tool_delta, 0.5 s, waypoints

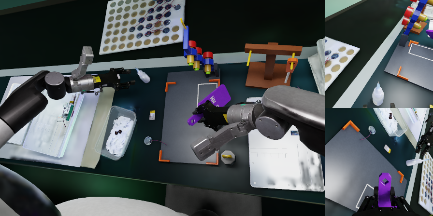R -122 658 208, -75 60 26, -29 -67 69, 22. L -389 697 402, 73 62 30, 39 0 -92, 46. Camera 773, -32 89 33, 94 34 0

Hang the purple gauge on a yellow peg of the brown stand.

R490535454424501558478 L500500500500500500501
